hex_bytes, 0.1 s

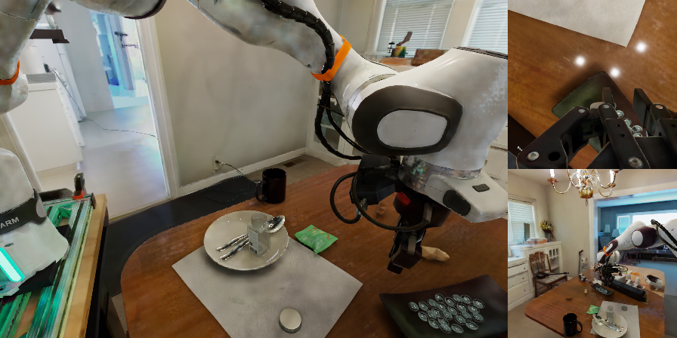R 253 360 328, -4 100 7, 49 -4 87, 27. Camera 485, -1 46 89, 100 2 0

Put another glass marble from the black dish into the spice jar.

7B08048187F97FC814B07
